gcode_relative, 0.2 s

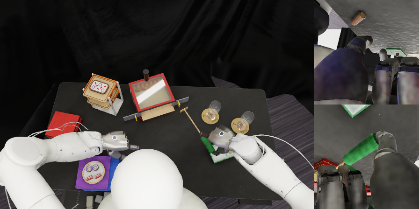R 403 -240 131, 12 5 -99, -84 -52 -13, 80, tips -59 -53 202, -59 -148 199, -28 -76 99, -8 -78 93, 10 -84 81. L 343 110 109, -18 -50 -85, 60 -74 31, 26, tips -43 82 198, -41 116 198, -19 77 101, 2 79 94, 20 86 84. Camera 63 -15 1165, 46 2 -89, 4 -100 -1

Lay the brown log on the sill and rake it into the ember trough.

T1 G91 G1 X0.0 Y0.0 Z0.0 A0.0 B0.0 C0.0 S36.4
T2 G91 G1 X-16.5 Y-16.4 Z-10.3 A4.7 B-6.1 C-14.8 S28.5
